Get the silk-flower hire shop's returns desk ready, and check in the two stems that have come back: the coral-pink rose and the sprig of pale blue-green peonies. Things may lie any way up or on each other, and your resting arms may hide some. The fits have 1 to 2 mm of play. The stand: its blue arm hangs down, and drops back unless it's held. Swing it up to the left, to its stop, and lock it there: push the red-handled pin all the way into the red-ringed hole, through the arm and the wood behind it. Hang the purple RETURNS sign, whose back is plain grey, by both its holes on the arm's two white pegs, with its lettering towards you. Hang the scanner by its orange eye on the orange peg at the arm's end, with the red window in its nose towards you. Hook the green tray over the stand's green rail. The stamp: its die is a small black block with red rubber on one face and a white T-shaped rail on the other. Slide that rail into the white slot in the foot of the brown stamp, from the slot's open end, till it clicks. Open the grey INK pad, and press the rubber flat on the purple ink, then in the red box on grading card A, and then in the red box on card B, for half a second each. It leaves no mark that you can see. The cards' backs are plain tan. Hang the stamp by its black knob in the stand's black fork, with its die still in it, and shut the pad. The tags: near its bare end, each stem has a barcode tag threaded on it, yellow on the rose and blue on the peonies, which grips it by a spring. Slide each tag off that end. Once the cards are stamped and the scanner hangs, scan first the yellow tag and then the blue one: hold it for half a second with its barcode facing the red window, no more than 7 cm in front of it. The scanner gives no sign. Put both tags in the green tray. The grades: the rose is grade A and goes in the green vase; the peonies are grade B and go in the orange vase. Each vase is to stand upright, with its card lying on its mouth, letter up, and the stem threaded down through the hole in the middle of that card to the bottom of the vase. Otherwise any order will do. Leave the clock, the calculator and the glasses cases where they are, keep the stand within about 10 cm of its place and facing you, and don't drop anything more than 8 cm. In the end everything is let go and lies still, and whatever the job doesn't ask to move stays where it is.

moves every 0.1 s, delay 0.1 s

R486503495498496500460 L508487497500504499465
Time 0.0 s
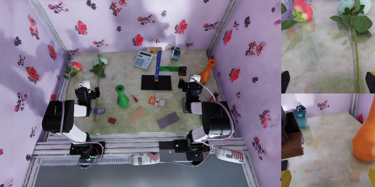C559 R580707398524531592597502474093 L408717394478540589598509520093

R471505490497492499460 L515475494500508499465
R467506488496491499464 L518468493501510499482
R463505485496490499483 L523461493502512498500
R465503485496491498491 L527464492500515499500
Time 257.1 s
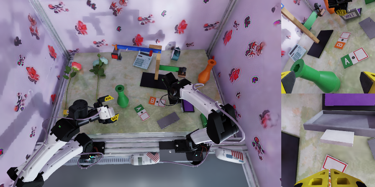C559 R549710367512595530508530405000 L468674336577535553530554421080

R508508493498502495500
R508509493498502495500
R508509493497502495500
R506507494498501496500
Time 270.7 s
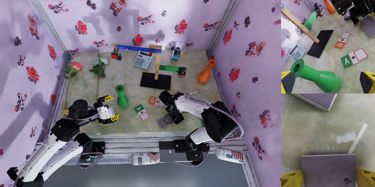C559 R551728346519598509548499412061 L468674336577535553530554421080

R486461500498497511490
R480468498495495515490
R474470498494494520490
R466464504494494526490
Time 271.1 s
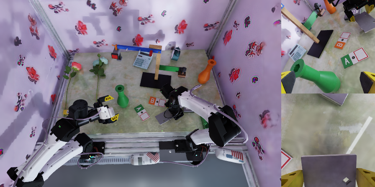C559 R547719347507600506550501413061 L468674336577535553530554421080

R460460507495493529490
R458460506495492530490
R457461504494491530490
R456463503493491530490
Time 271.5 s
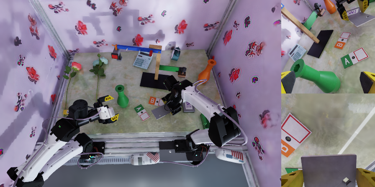C559 R537709351482598502552512416061 L468674336577535553530554421080

R456463503493491531490
R456461504493491532490
R456459504494491532490
R455457505494491532490 L505496504502502495500
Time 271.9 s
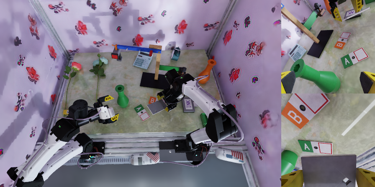C559 R527701353458591494554519418061 L468674336577535553530554421080

R455456505494491533490 L510493508503504490500
R455454505494492534490 L517489511505508484500
R456453505495492534490 L522485512505512480500
R456451505495492534490 L526479511506514477500
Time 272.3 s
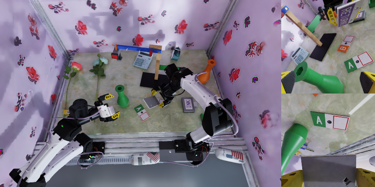C559 R517693355437576484553527419061 L470674340580527553533554423080

R456450508496492535490 L527473509508515474500
R456449510497493535490 L527470507509516473500
R458450509498493534490 L523469506509514474500
R465455508499494529490 L517469503508512479500
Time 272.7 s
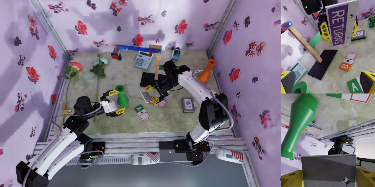C559 R507685357422558477549534420061 L477672346589508545536549421080

R469457507499495527490 L514469500509511481500
R472460505499495524490 L511471499509510482500
R474462504499495522490 L510478499507509484500
R476464504500495520490 L508484499505507487500
